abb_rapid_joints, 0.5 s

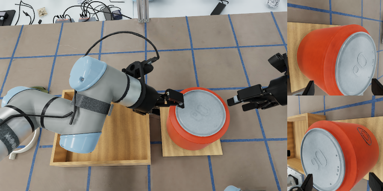R joints 57 -104 121 -83 -57 -41, 378 -282 233, 0 64 -77, 1 -77 -64, 89. L joints -111 -92 -119 -43 53 -26, 375 -81 232, 0 -64 -77, 0 -77 64, 89. Camera 175 -15 789, 41 3 -91, -2 -100 -5
T_ROB_R: MoveAbsJ [57.5,-104.1,121.0,-82.8,-57.3,-40.8], vmax, fine, tool0;
T_ROB_R: g_MoveTo 88.6;
T_ROB_L: MoveAbsJ [-110.7,-91.9,-118.8,-42.9,53.0,-26.1], vmax, fine, tool0;
T_ROB_L: g_MoveTo 88.6;

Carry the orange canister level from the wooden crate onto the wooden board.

Stop;
